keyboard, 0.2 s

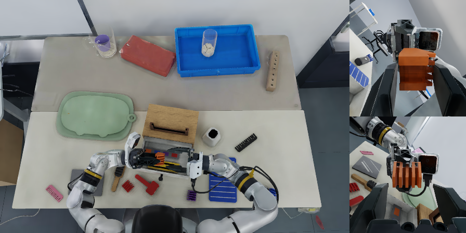R -24 888 186, -99 5 11, 7 -53 84, 50. L -59 888 189, 96 -27 -8, -27 -82 -50, 34. Camera 1085, -1 94 35, 100 1 0

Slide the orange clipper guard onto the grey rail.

R> a6 s1 j1 L> x34
